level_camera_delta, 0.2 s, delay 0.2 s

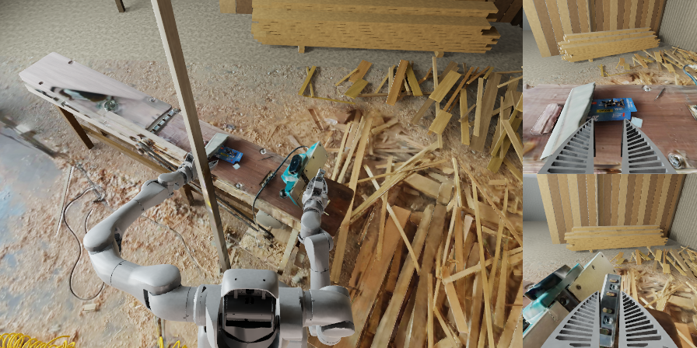R 274 1166 741, 26 40 88, 96 -3 -27, 28. L -220 1227 891, 41 53 75, 88 0 -48, 41. Camera 1346, 1 83 55, 100 -2 0

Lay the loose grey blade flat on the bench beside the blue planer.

R545550481491502502472 L500500500500500500501
